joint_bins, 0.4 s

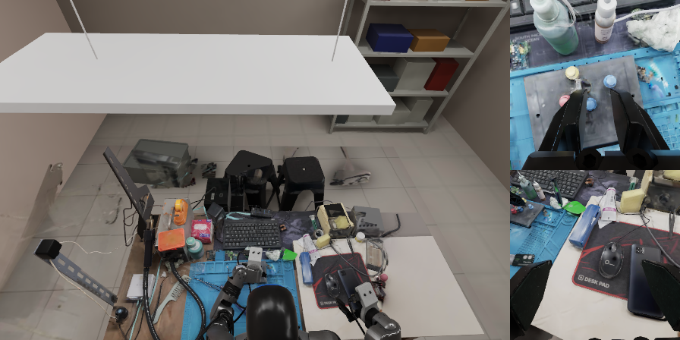R joints 13 -35 -70 -49 14 76 84, 161 -276 187, 75 32 -58, 36 -93 -5, 82. L joints -49 14 -21 4 -90 68 81, 322 28 45, 51 -9 -85, -18 -98 0, 21. Camera -96 58 1098, 68 -4 -73, -4 -100 1

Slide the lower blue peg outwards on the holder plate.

128 128 128 128 128 128 128 255 135 133 131 119 122 131 133 64
